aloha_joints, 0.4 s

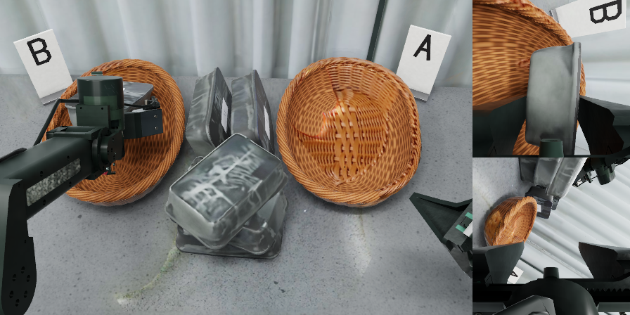R joints -19 67 30 16 -55 43, 334 -208 189, 76 61 -21, -17 50 85, 83. L joints -3 125 89 0 -20 88, 597 282 90, 78 30 -55, 57 1 82, 49. Camera -1 1 699, 64 5 -77, 4 -100 -3
[-0.055, 2.189, 1.561, 0.009, -0.354, 1.544, 0.59, -0.339, 1.169, 0.527, 0.277, -0.962, 0.749, 0.99]

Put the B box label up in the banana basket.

[-0.040, 2.254, 1.708, -0.181, -0.314, 1.510, 0.91, -0.339, 1.169, 0.527, 0.277, -0.962, 0.749, 1.00]
